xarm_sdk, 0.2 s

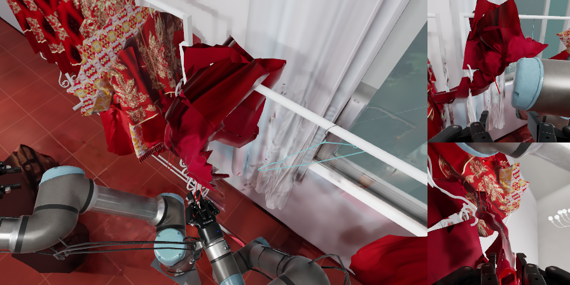R 163 234 1474, 59 79 16, -72 42 55, 30. L -91 705 1598, 70 -60 -38, -65 -76 0, 54. Camera -127 -2 2360, 48 26 -83, 48 -88 0
right.set_servo_cartesian([162.5, 233.6, 1474.2, 73.4, 55.0, 129.8])
right.set_gripper_position(290)
left.set_servo_cartesian([-91.5, 705.0, 1598.1, 179.6, -68.0, -40.3])
left.set_gripper_position(523)

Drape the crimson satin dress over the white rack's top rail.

right.set_servo_cartesian([181.1, 229.8, 1457.9, 70.6, 56.0, 127.3])
right.set_gripper_position(3)
left.set_servo_cartesian([-91.4, 704.9, 1598.3, 179.6, -68.1, -40.2])
left.set_gripper_position(527)
